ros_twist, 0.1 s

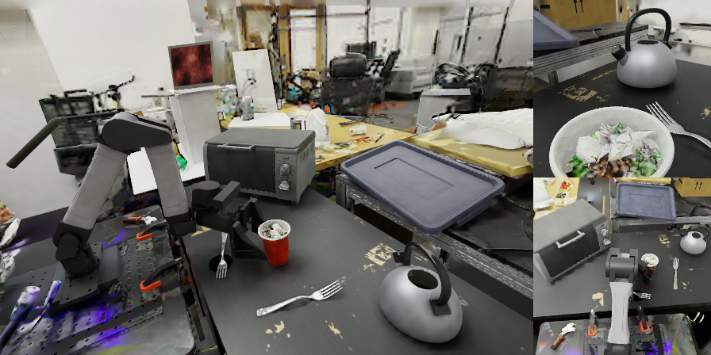R 417 -174 41, 64 -75 -13, -76 -65 -3, 73. Camera 208 -643 475, 39 82 -43, 88 -47 -10

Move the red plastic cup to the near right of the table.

twist: {linear: {x: 0.000, y: 0.000, z: 0.000}, angular: {x: 0.00, y: 0.00, z: 0.00}}
gripper: {position: 0.073}
